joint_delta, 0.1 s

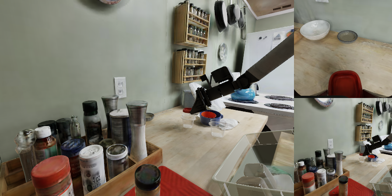R joints 7 100 52 20 -16 -7, 454 97 91, 81 37 -46, 41 -91 -1, 67. Camera 130 688 289, 74 -64 -20, -66 -75 -1

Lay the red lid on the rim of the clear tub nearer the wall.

R494530489549487488494
